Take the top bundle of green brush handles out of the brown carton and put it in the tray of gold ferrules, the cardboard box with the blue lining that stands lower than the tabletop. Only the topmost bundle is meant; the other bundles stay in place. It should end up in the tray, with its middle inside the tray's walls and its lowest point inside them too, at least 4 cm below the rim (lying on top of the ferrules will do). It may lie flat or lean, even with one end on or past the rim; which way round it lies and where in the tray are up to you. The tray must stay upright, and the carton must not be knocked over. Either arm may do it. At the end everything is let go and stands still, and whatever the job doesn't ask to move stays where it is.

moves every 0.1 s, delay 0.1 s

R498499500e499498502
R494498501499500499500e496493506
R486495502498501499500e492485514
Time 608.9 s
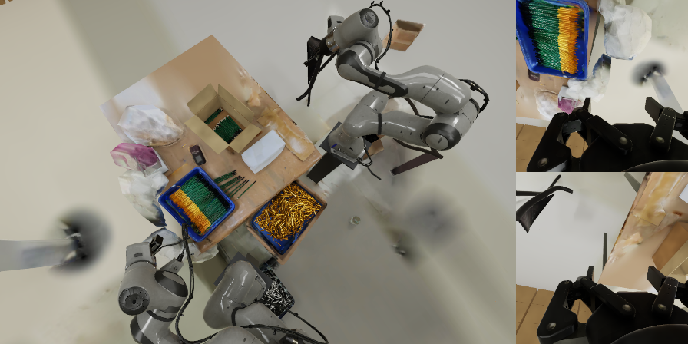C577 R559739442465589529440503420089e667692339 L394739233466589530438503421088e520692154

R476492503496502498500e485474523
R463488504495502497500e477464534
R450487505494502496500e467455544
R438489505493503494500e455449553
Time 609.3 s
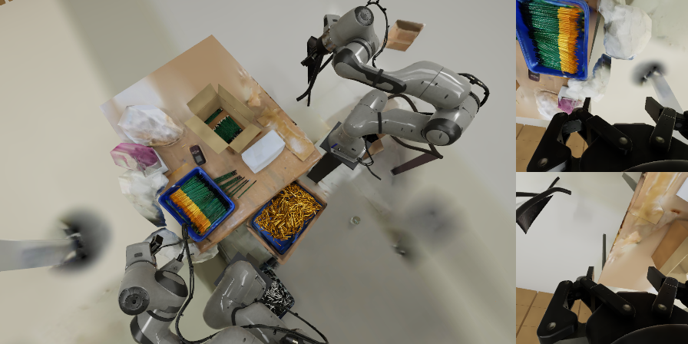C577 R553737442467590527439502421089e663687345 L394739233466589530438503421088e520692154

R426493504491503493500e443447559
R415498501491503492500e431448563
R405505496490503491500e420453565
R397513490490503491500e410460564
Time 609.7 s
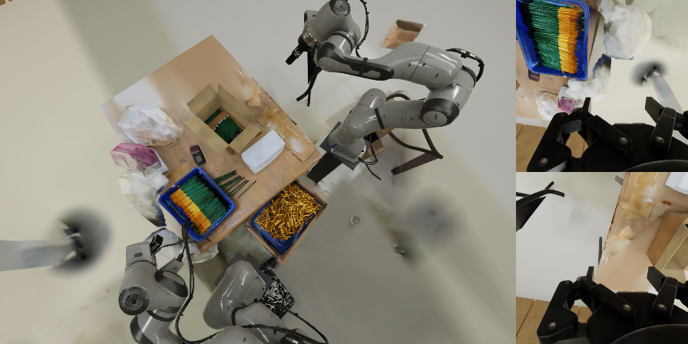C577 R533736440472594522438500422089e649675359 L394739233466589530438503421088e520692154

R392522482490503490500e402470561
R389531473490503490500e395481556
R389540464490503490500e391492550
R392548456490503490500e390503542
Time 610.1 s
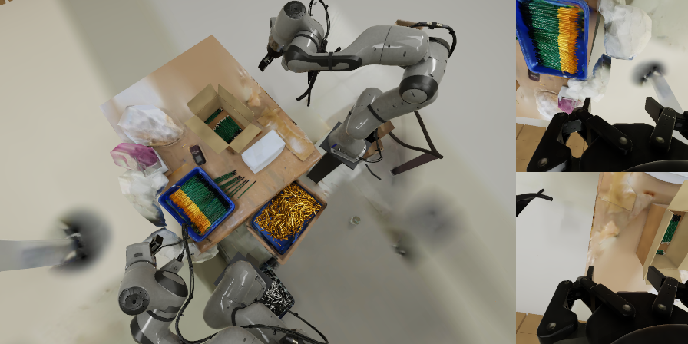C577 R503745432480597515436499423089e624667374 L394739233466589530438503421088e520692154

R397554449491503490500e392514534
R405558443491503490500e396523526
R415561440492503490500e403530519
R426560440492504490500e411535512
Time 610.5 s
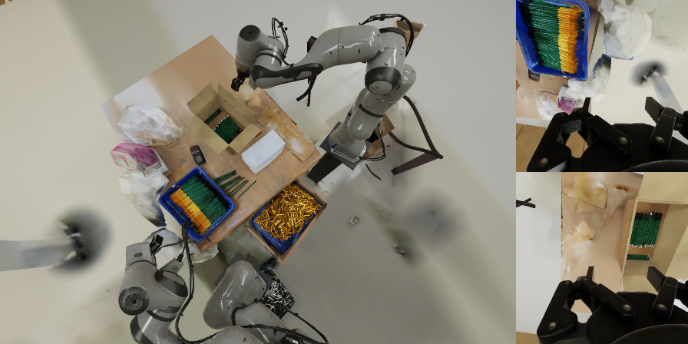C577 R475763415489599508435498424089e597671382 L394739233466589530438503421088e520692154

R438557443493504491500e421537506
R449552448494504492500e433537502
R460543456495503493500e446534499
R470532465496503494500e459528498
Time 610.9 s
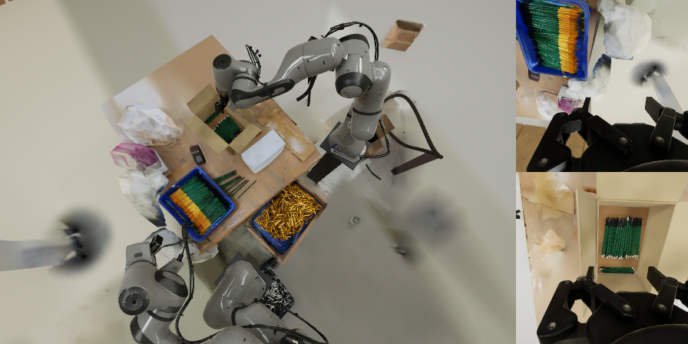C577 R459782398496600503434499425089e577679384 L394739233466589530438503421088e520692154

R480519477497503495500e472520498
R488506487498502497500e484512499
R494497495498502498500
R498493498499502498500
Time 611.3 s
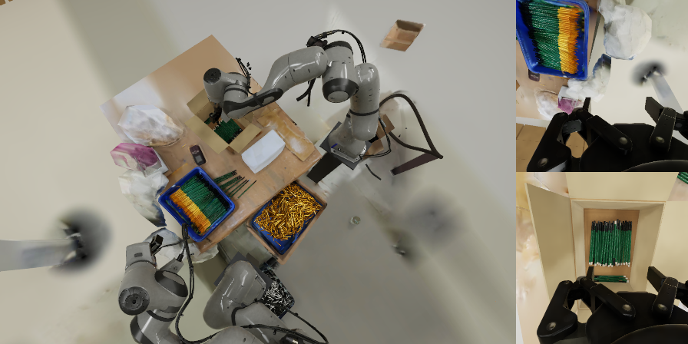C577 R454789392499600501433500425089e569685383 L394739233466589530438503421088e520692154

R500492498499502498500
R501494498
R501495498
R501496498
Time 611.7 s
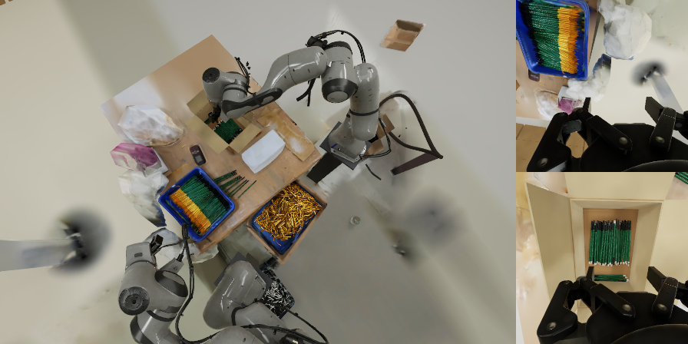C577 R454787392500600501433500426089e569685383 L394739233466589530438503421088e520692154

R500498498
hold
hold
hold
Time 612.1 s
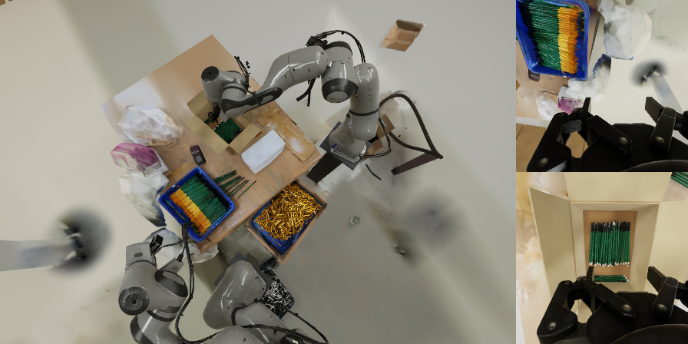C577 R454787392500600500432500427089e569685383 L394739233466589530438503421088e520692154

hold
hold
hold
hold
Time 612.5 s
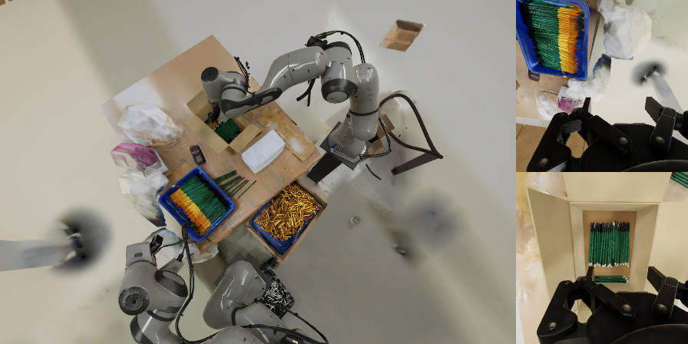C577 R454787392501600500432500427089e568685383 L394739233466589530438503421088e520692154

hold
R501514502500500500491
R501529503500499500491
R501528503500499500492
R500537503
R499542503
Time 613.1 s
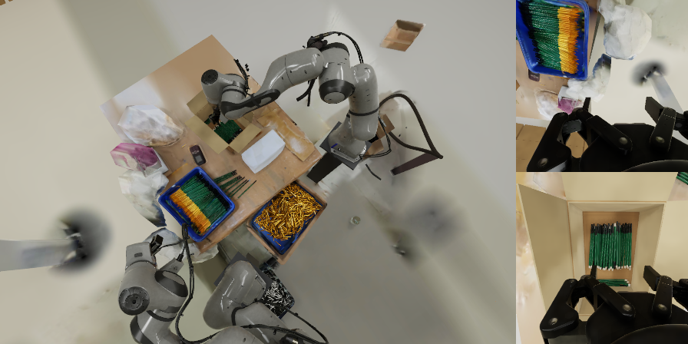C577 R455794392502600500432501427080e566688384 L394739233466589530438503421088e520692154

R500547503
R500538503
R501540503
R500540503501499503500
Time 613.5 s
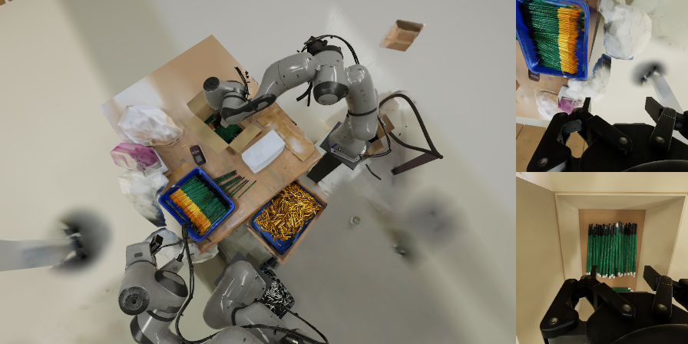C577 R454806392503600499432501427079e562692385 L394739233466589530438503421088e520692154

R501543503501499503500
R501536503501499502500
R501533503
R500528503502498502500
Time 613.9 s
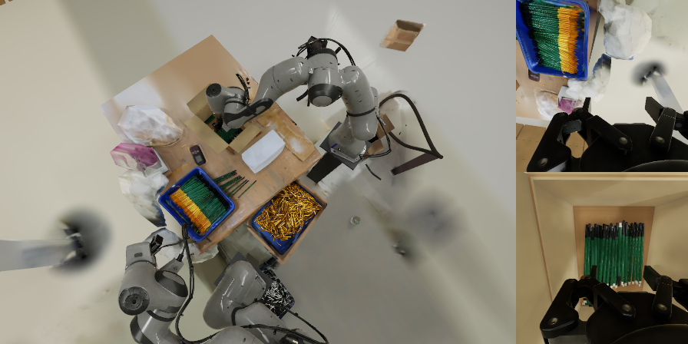C577 R455818392503600499432501427079e558696385 L394739233466589530438503421088e520692154

R499524503502498503500
R499520503502498503500
R500517503502498503500
R501514503502498502500
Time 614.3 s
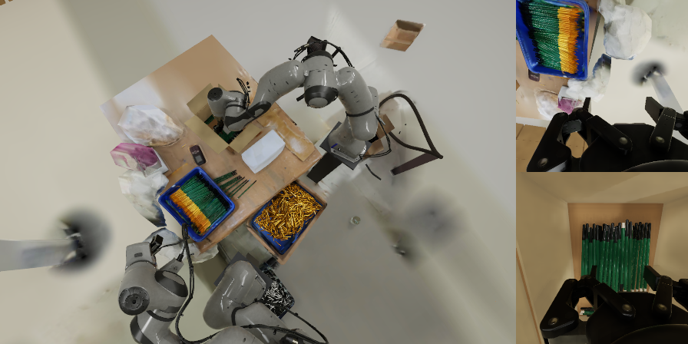C577 R454824392502600498431500427079e556699386 L394739233466589530438503421088e520692154

R501512503502498502500
R501511503502498502500
R500510504502498502500
R500511504502498502500
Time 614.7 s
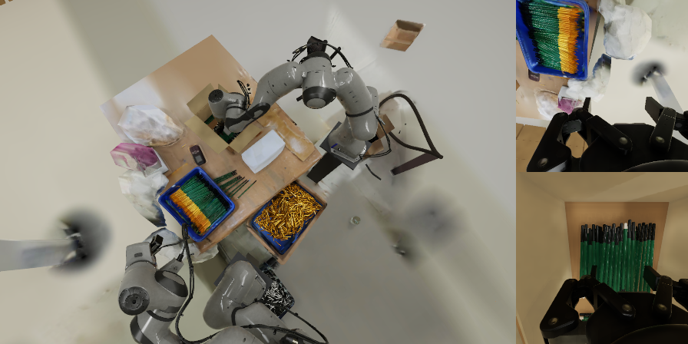C577 R455828392502600498431500427079e555700386 L394739233466589530438503421088e520692154

R499508504502498502500
R499505503502498502500
R498503503502498503500
R498501503502498503500
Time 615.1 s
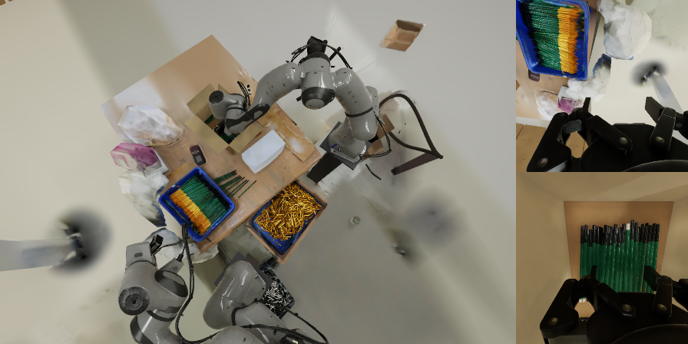C577 R455830392502600498431500427079e554701386 L394739233466589530438503421088e520692154

R498501503502498502500
R499501503502498502500
R500501503502498502500
R501501503
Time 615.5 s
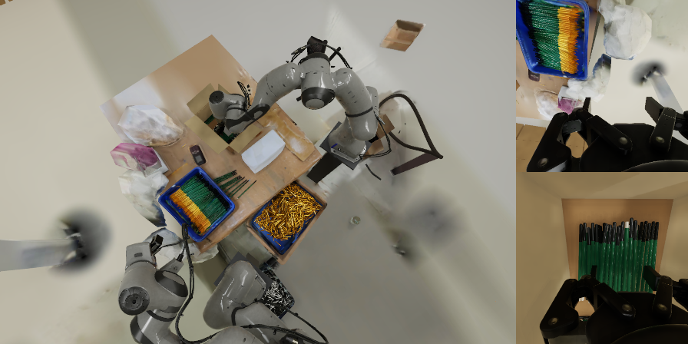C577 R454830392501600499432500427079e554701386 L394739233466589530438503421088e520692154

R503501502
R503500501
R503499500
R502497500
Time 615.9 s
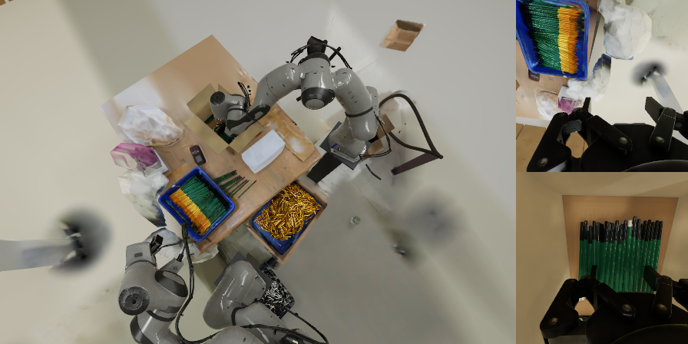C577 R454831393500600500433500426079e554701386 L394739233466589530438503421088e520692154

R501497500
R501497500
R501497500
R501497500
R502498500
R502499500
hold
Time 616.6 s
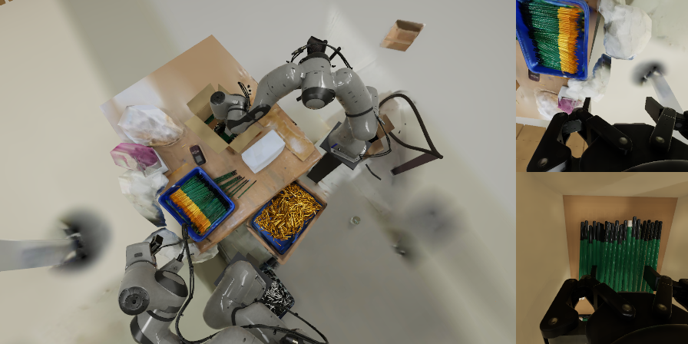C577 R454830393500600500433500426079e554701386 L394739233466589530438503421088e520692154

hold
hold
hold
hold
R500500500500500500460
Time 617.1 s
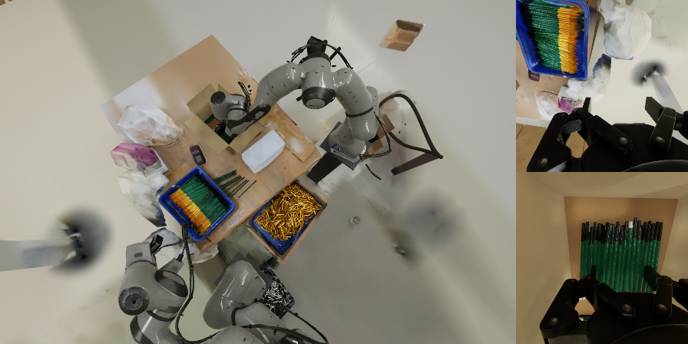C577 R455830393500600500433500426079e554700386 L394739233466589530438503421088e520692154

R500499500500500500460
R500499500500500500460
R500500500500500500460
R500500500500500499460
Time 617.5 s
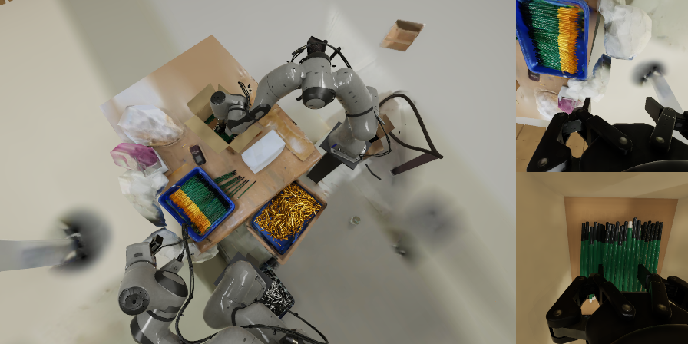C577 R455830393500600500433500426059e554700386 L394739233466589530438503421088e520692154

R500500500500500499460
R500487500500500500460
R500475500
R500454500
